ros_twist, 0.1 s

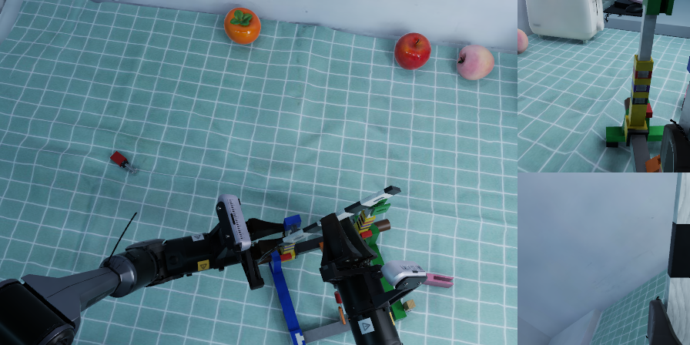R 268 -69 275, 91 42 3, 29 -57 -77, 28. L 278 2 174, 42 -89 -18, -90 -43 -3, 12. Camera -5 3 1022, 41 6 -91, 15 -99 0

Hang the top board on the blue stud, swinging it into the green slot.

right_twist: {linear: {x: 0.000, y: 0.000, z: 0.000}, angular: {x: 0.00, y: 0.00, z: 0.00}}
right_gripper: {position: 0.000}
left_twist: {linear: {x: 0.000, y: 0.000, z: 0.000}, angular: {x: 0.00, y: 0.00, z: 0.00}}
left_gripper: {position: 0.000}
